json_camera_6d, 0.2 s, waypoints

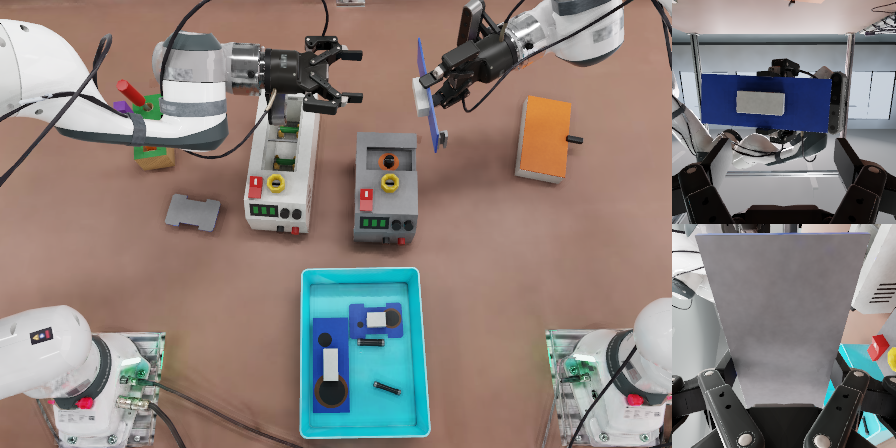R 157 -229 856, -87 50 -1, 14 27 95, 77. L 47 -265 850, 100 2 7, 0 -95 32, 84. Camera 1054, -1 -32 -95
{"right": {"position": [0.157, -0.229, 0.856], "rotation": [-0.476, -0.824, 0.307, 0.143, 0.271, 0.952], "gripper": 0.077}, "left": {"position": [0.047, -0.265, 0.850], "rotation": [-0.077, 0.318, 0.945, -0.001, -0.948, 0.319], "gripper": 0.084}}

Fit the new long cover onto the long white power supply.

{"right": {"position": [0.119, -0.261, 0.853], "rotation": [-0.422, -0.866, 0.267, 0.046, 0.274, 0.961], "gripper": 0.037}, "left": {"position": [0.046, -0.264, 0.850], "rotation": [-0.073, 0.316, 0.946, 0.003, -0.948, 0.317], "gripper": 0.084}}
